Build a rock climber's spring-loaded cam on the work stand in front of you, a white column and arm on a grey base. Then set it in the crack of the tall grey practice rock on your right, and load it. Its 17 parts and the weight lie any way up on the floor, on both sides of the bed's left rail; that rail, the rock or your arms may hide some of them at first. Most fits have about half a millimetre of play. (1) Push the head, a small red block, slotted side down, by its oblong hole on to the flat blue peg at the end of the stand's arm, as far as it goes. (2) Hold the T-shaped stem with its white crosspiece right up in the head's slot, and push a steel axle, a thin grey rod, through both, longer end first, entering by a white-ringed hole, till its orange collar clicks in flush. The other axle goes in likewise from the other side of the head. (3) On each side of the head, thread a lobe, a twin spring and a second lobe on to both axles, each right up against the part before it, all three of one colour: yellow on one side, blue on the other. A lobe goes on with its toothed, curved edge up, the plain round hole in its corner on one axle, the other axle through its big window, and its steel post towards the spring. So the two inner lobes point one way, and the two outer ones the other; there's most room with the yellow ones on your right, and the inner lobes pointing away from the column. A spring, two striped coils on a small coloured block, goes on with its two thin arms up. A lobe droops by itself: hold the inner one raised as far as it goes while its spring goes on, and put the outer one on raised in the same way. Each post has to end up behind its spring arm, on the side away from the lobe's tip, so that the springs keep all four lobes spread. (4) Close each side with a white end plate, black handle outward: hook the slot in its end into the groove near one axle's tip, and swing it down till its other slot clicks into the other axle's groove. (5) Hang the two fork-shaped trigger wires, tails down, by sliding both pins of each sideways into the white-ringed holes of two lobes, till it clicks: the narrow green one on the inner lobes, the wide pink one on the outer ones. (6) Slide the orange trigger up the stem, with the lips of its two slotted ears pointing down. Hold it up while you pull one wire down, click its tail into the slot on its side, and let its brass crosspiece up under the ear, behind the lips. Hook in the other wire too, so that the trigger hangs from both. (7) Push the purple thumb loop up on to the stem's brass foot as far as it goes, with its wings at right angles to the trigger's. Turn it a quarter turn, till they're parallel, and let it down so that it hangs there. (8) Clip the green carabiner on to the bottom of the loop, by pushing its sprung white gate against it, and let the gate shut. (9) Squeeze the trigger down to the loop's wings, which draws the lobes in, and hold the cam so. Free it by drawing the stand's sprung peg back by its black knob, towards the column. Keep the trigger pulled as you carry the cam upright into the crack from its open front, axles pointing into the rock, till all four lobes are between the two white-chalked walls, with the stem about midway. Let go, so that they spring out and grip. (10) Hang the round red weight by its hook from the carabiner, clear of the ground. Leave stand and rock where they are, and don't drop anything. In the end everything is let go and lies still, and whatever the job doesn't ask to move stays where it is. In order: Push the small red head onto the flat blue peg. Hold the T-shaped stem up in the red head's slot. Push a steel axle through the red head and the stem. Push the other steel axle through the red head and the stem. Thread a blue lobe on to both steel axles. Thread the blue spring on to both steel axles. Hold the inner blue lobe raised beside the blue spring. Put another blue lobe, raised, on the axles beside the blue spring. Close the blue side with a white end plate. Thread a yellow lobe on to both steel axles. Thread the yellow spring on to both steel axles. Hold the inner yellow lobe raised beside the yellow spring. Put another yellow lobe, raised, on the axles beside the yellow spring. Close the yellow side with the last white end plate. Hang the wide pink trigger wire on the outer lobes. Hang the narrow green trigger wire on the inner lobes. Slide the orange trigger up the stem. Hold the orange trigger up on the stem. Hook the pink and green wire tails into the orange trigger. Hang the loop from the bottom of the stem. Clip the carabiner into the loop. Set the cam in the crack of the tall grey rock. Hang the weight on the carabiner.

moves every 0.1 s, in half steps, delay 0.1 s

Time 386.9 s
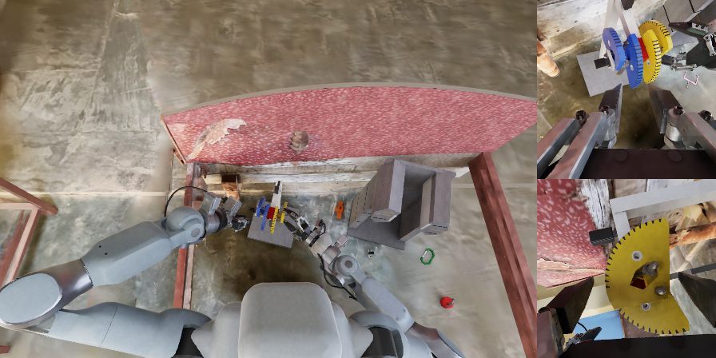C566 R516787339431511571498599483091e626764220 L484766327549582531580474446028e382665256

R527496471499500502500
R527498471
R529502472
R533506473501500498500
